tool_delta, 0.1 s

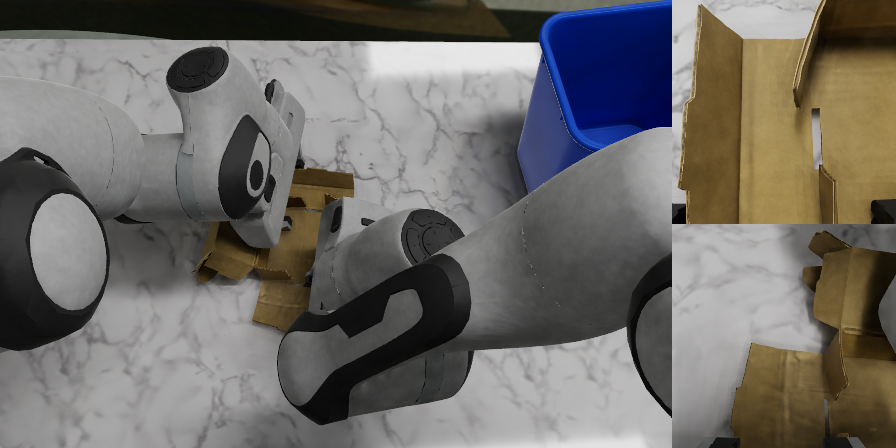R -29 896 332, -42 90 15, 12 -11 99, 36. L -61 941 501, 29 96 -1, -17 5 -98, 76. Camera 958, 0 90 43, 100 0 0

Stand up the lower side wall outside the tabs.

R500491498498500499501 L499499503500500500502
